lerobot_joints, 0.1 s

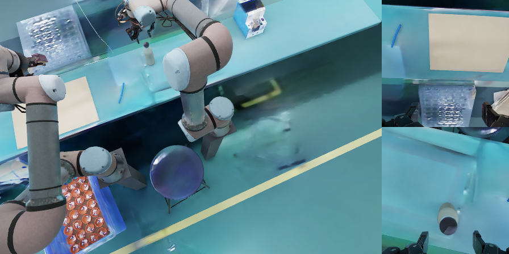R joints 97 -82 98 -106 -90 -3, 515 -104 961, 0 0 -100, -18 98 0, 65. L joints 72 -126 111 -102 -81 -15, 375 360 1177, 48 1 -88, 0 100 1, 88. Camera -340 4 1962, 30 -13 -95, -40 -92 0
{"right_j1.pos": 97.0, "right_j2.pos": -81.9, "right_j3.pos": 98.4, "right_j4.pos": -106.0, "right_j5.pos": -90.1, "right_j6.pos": -3.0, "right_grip.pos": 74, "left_j1.pos": 72.0, "left_j2.pos": -126.2, "left_j3.pos": 111.1, "left_j4.pos": -102.0, "left_j5.pos": -80.9, "left_j6.pos": -15.5, "left_grip.pos": 100}

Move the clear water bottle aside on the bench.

{"right_j1.pos": 96.7, "right_j2.pos": -81.5, "right_j3.pos": 101.8, "right_j4.pos": -109.8, "right_j5.pos": -90.1, "right_j6.pos": -3.3, "right_grip.pos": 74, "left_j1.pos": 72.0, "left_j2.pos": -126.2, "left_j3.pos": 111.1, "left_j4.pos": -102.0, "left_j5.pos": -80.9, "left_j6.pos": -15.5, "left_grip.pos": 100}
